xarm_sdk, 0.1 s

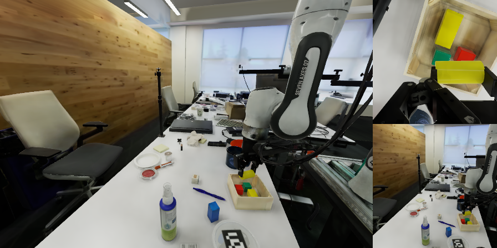R 360 -71 102, -1 -1 -100, 84 55 -1, 60. Camera 481 467 486, 24 -91 -33, -96 -26 1
arm.set_servo_cartesian([359.9, -71.4, 101.6, -179.6, 0.1, 123.2])
arm.set_gripper_position(578)

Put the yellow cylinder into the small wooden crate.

arm.set_servo_cartesian([360.7, -72.1, 96.3, -179.7, 0.0, 122.2])
arm.set_gripper_position(189)
